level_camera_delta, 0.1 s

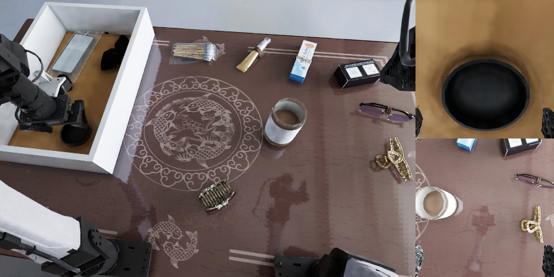R 282 262 205, 4 90 44, 100 0 -9, 94. L -388 522 275, 0 100 0, 100 0 10, 94. Camera 571, -4 91 41, 100 4 0

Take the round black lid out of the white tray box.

L501499499499500500500
